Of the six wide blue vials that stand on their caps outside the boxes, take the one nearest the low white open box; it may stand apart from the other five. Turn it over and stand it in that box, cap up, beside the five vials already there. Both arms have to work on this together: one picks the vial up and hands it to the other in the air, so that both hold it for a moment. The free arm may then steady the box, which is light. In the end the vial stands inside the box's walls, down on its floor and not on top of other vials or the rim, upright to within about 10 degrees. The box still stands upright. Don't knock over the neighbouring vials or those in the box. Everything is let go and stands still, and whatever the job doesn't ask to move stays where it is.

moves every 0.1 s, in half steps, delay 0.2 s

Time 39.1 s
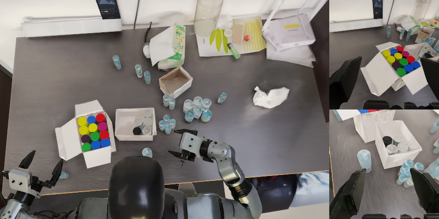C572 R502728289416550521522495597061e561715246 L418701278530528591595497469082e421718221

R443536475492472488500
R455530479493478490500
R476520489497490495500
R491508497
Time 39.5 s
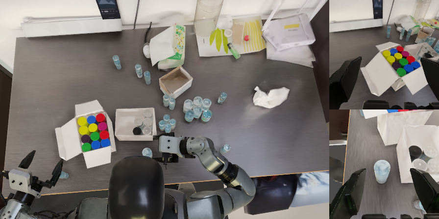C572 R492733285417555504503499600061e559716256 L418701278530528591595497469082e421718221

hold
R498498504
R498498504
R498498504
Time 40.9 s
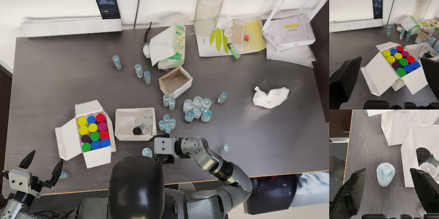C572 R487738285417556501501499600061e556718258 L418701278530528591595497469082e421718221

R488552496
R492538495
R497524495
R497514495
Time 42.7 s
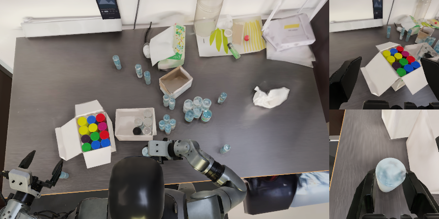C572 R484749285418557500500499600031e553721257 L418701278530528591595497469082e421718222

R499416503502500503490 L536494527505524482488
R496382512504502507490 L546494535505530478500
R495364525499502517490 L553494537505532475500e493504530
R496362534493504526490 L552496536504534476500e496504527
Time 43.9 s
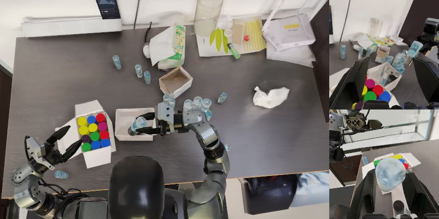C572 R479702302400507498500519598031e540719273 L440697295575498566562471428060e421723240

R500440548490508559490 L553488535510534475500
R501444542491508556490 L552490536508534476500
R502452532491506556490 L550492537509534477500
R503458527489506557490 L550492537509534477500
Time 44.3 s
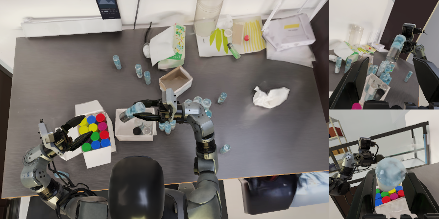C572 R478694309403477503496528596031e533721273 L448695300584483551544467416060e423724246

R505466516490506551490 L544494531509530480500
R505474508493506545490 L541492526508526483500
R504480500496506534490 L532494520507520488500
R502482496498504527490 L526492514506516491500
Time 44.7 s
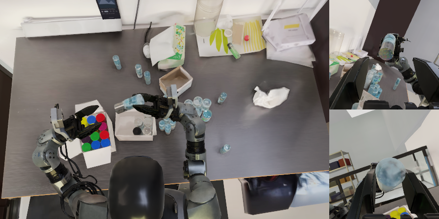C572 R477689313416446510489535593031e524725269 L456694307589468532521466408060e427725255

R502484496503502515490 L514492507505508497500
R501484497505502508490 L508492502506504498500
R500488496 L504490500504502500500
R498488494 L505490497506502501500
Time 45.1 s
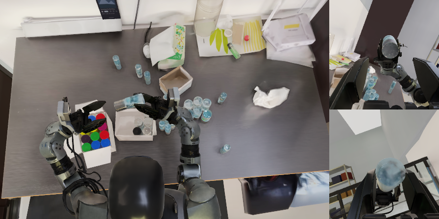C572 R478688314423438514487537592031e521726267 L458694309589464527514465407060e429724258

R497488495 L505490497
R496486493 L505490497506502501500
R496488493 L503490498
R497492495 L502494499
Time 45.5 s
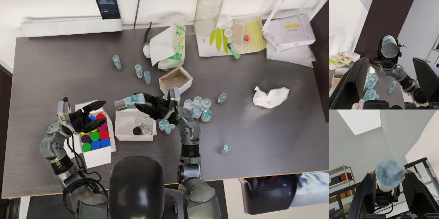C572 R478688314423437514487536593031e521726267 L459694309589464527514466407060e429724258

R496496498 L502496499
hold
hold
hold
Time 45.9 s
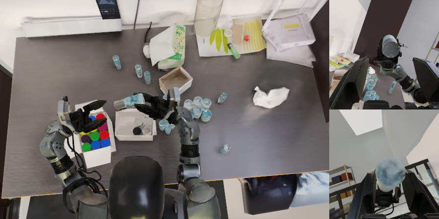C572 R478687313424437513487534593031e521726267 L459693309590464526514467407060e429724259

hold
L522490508
L544480512
L554478513
L553484511
L539490508
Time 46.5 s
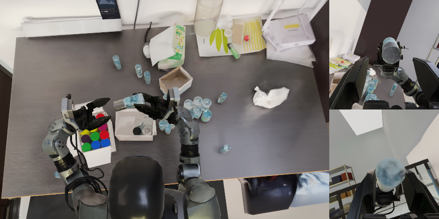C572 R478687313424437513487534593031e521726267 L465690311590464526514468406060e431724262

L529494505
L518496502
L513498501
L507498500499502498460
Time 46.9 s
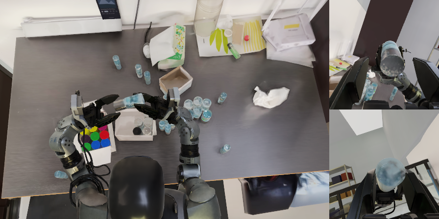C572 R478687313424437513487534593031e521726267 L470689312590465526515468406060e435725264

L506500498499502498460
L504498500499502498471
L504500500499502498489
L504500500499502498489
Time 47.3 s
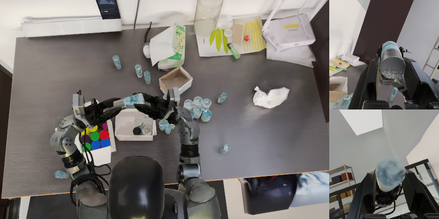C572 R478687313424437513487534593031e521726267 L470689312590465526515468406030e435725264

L503500498499502498489
hold
hold
hold
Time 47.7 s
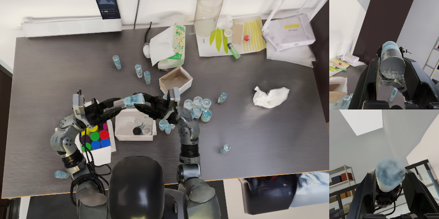C572 R478686313424436513487534593031e521726267 L471689312590464526514468406030e435725264

R500502500499498498530
R500502500499498498530
R500502500500500500521
R501502502500502500505
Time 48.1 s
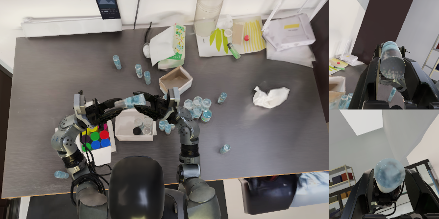C572 R478686313424437512486534593056e521726267 L471689312590464525513466407030e435725264

hold
hold
hold
R519502504 L487504499501502513490
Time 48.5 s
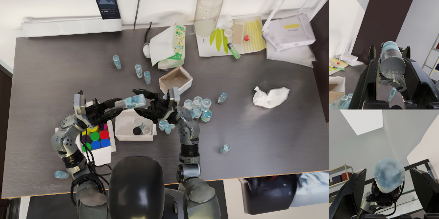C572 R478686313424437512487534593060e521726267 L471689312590464525513467407030e435724264

R538500507 L479510497500506526490
R565498508 L477522498499508543490
R582498513 L480528499498510552490
R592498514 L485534503497510559490
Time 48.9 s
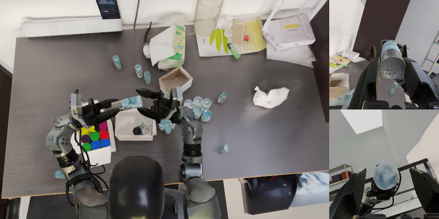C572 R481687314423438512487534593060e524726268 L468689311594473523514471406030e431721265

R592496514 L491536504497510559490
R584494512 L494538506497508559490
R574494512 L494540506497508559490
R558492508 L495540508499508560490e478430510
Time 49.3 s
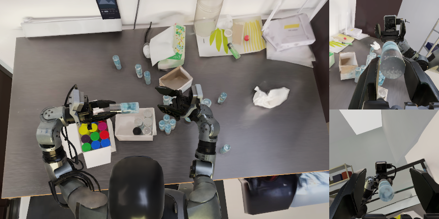C572 R497687316422438513487535593060e533724269 L466694310598511514516478404030e421708267

R548492507 L495540508499508560490e485428510
R529492505 L495542508499508560490
R518494502 L500542504497510559490
R510494501 L495546510498506563490
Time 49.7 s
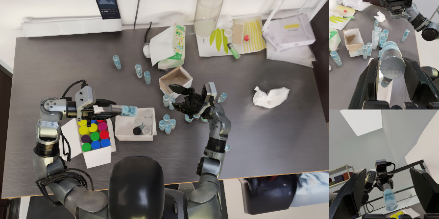C572 R504687317423438513487535593060e537722270 L466699311590542509517485403030e418698269

R507492500e516496499 L495544510500506562490
R508492502e518496498 L495548510500504562490
R506494501 L495550510500504562490e523452521
R504498502 L495550510502506563490e527452523
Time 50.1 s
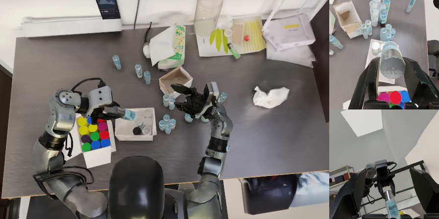C572 R506687317423437512487534593060e538722271 L466707311567575501512491401030e421688274

R503498501 L492552510502506563490
R503498501 L494556506500504555490
L490548514504502550490
L491538513505500537490
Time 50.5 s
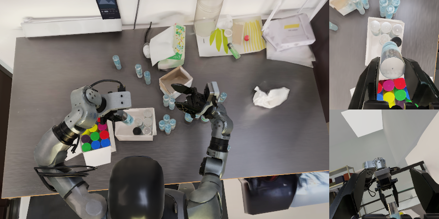C572 R506687318424436513486535593060e539721270 L466715311535593497507495400030e426681278

L491526513507500529490e524478511
L491510513508498516490e512480504
Re511498498 L498502508503498505490
Re511498498 L501500509
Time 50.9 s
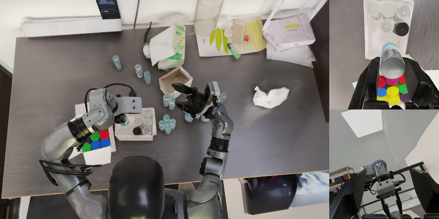C572 R506686318424436513487534593060e539721270 L465721311518598498505497400030e430680280

L502494511
L500494512504496500490
L502492511
L499492510
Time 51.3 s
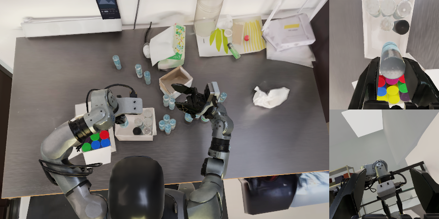C572 R506686317424436512486534593060e540721270 L465722311516599497505496400030e431679280

L500494507
L499494506
L500496504
L499498503
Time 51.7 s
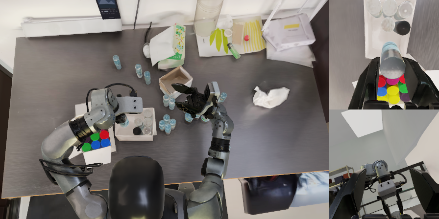C572 R506686317424436513487534593060e541721270 L465721311516599498506497400030e431678281

hold
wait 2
L505532504
L509564506
L509592503
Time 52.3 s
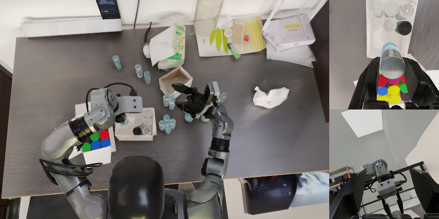C572 R506686317424436512487534593060e541721270 L465722312516599499507498400030e431679281

L504596502
L503582501
L504568502
L504548502
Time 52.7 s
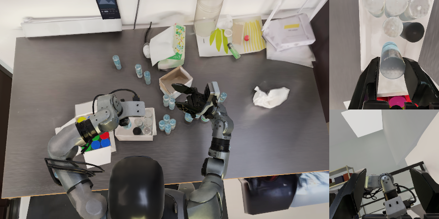C572 R506686317424436513487534593060e541721270 L466737312516599498508497400030e431688282

L501540502
L500530500
L502526499
L501516497
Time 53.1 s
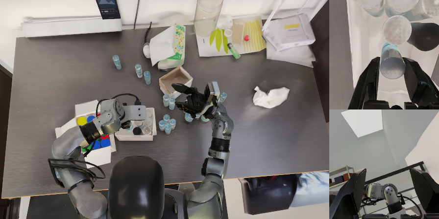C572 R506686317424436513487534593060e541721270 L466746313516599499507498400030e432694282

L501512497
L502512496
L502512496
L501512497
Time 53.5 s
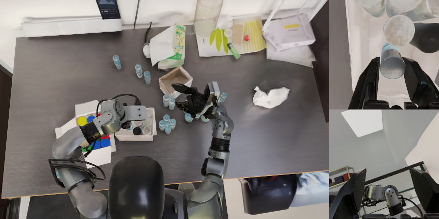C572 R506686317424436513487534593060e541721270 L466747313517599499507498400030e432694281

L500512496
L500512496
L501512494
L501512494
L500512496
L500512496
L500512496
L500512496
L500512496500502500514
L501512497500502500514
L500510493498502501510
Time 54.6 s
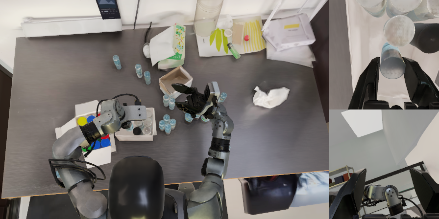C572 R506686317424436513487534593060e541721270 L466747313517599500507498400031e432695281

L502502496
L501502497
hold
hold
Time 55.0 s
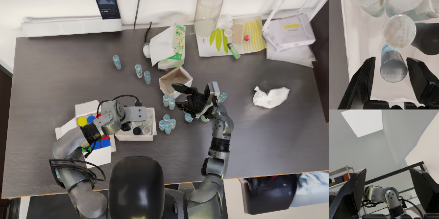C572 R506686317424436513487534593060e541721270 L466748313517599499506498400042e432695281

L499478498
L499458498
L499420498
L500396496
L498400494
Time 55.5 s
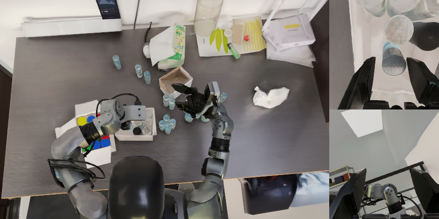C572 R506686317424436513487534593060e541721270 L466743313516599501506500400042e431692281

L497420492494498499500
L497458492494498499500
L498482494
L498498497
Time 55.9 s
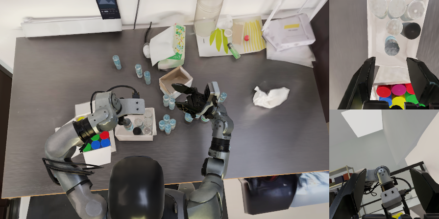C572 R506686317424436513487534593060e541721270 L466726313516599502505501400042e431683282

hold
hold
hold
hold
hold
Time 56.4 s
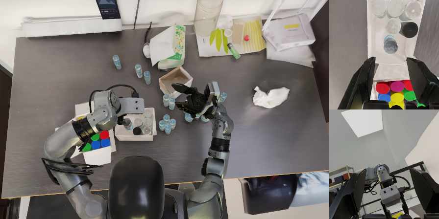C572 R506686317424436513487534593060e541721270 L466726313516599500506499400042e431682281

hold
hold
hold
hold
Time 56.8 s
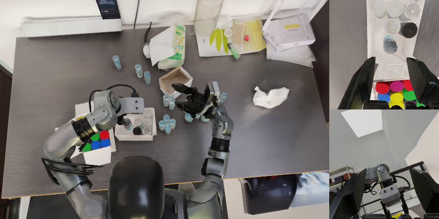C572 R506686317424436513487534593060e541721270 L466726313516599500506499400042e431681281

hold
hold
hold
hold
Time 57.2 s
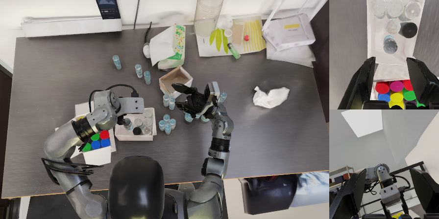C572 R506686317424436513487534593060e541721270 L466726313516599500506499400042e431681281

hold
hold
hold
hold
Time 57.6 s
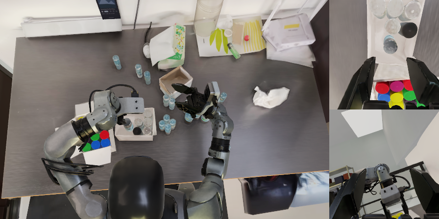C572 R506686317424436513487534593060e541721270 L466726313516599500506499400042e431681281

hold
hold
hold
hold
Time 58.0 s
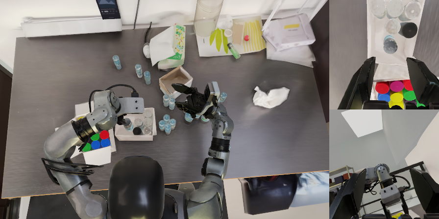C572 R506686317424436513487534593060e541721270 L466726313516599500506499400042e431681281

done
